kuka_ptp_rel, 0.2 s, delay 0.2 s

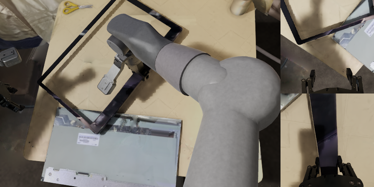R joints 75 14 -108 -58 -2 -5 64, 473 -74 52, -1 1 -100, 60 80 0, 40. L joints -57 71 71 -103 -26 62 -59, 350 307 157, -2 -21 -98, -79 -60 14, 70. Camera 152 -202 857, 29 14 -95, 4 -99 -13

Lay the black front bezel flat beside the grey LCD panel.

R: PTP_REL {A1 0.68, A2 -0.44, A3 -1.30, A4 1.23, A5 -2.99, A6 -8.16, A7 -1.95}
R: GRIP(0.0)
L: PTP_REL {A1 -0.04, A2 0.01, A3 0.05, A4 0.00, A5 -0.04, A6 -0.01, A7 0.03}
